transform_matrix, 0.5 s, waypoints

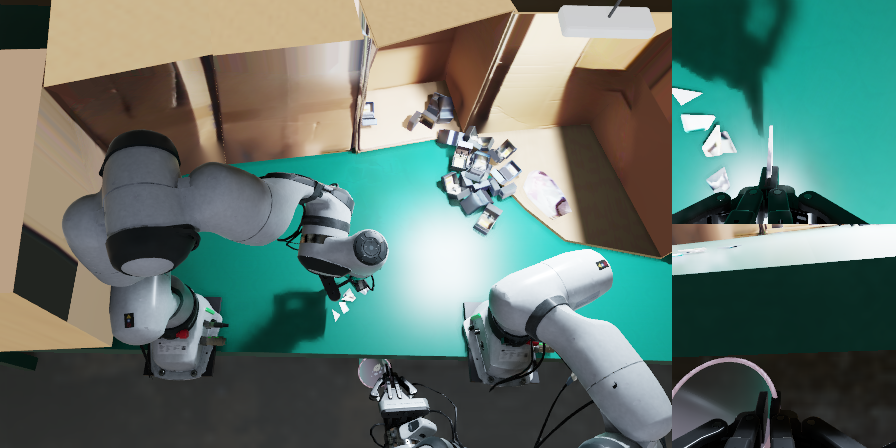R -99 -131 -110, 92 11 -37, 9 -99 -9, 7. L 122 -10 70, 20 10 -97, 87 44 23, 3. Camera -300 29 1284, 42 -1 -91, 2 -100 1
right matrix: 0.375 0.085 0.923 -0.099 -0.056 -0.992 0.114 -0.131 0.925 -0.095 -0.368 -0.110; gripper: 0.007
left matrix: -0.456 0.866 0.204 0.122 0.890 0.444 0.103 -0.010 -0.002 0.228 -0.974 0.070; gripper: 0.003

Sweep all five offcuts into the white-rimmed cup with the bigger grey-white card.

right matrix: 0.376 0.079 0.923 -0.099 -0.057 -0.992 0.109 -0.132 0.925 -0.094 -0.369 -0.110; gripper: 0.000
left matrix: -0.143 0.964 0.224 0.118 0.990 0.140 0.028 -0.076 -0.005 0.226 -0.974 0.043; gripper: 0.000
